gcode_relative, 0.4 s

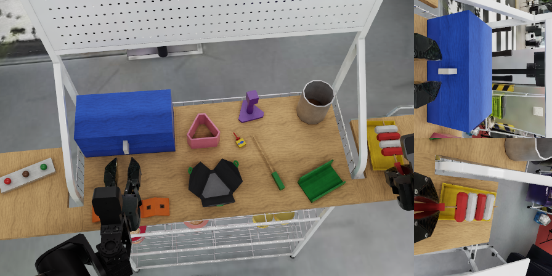R 461 -411 181, 59 -23 -78, 0 -96 28, 11. L 544 207 184, 94 -3 -34, -3 -100 0, 29. Camera 146 60 1100, 43 -5 -90, -11 -99 0

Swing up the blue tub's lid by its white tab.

T1 G91 G1 X2.0 Y-3.2 Z-11.8 A-2.2 B1.3 C-2.7 S0.0
T2 G91 G1 X0.0 Y0.0 Z0.0 A0.0 B0.0 C0.0 S28.2
